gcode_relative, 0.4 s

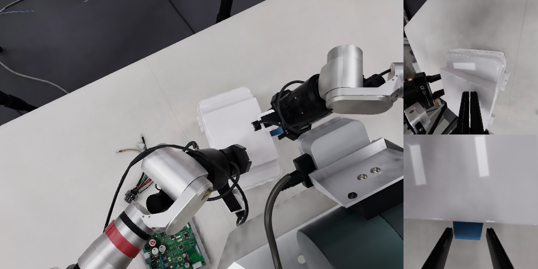R 223 -160 106, 3 35 -94, 100 -9 0, 58. L 185 -5 155, -5 -54 -84, 9 84 -54, 0. Camera 146 102 933, 17 -9 -98, -46 -89 0

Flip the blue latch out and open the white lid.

T1 G91 G1 X-0.1 Y-0.8 Z-4.1 A6.6 B-0.7 C-0.3 S56.3
T2 G91 G1 X0.0 Y0.0 Z0.0 A0.0 B0.0 C0.0 S0.5
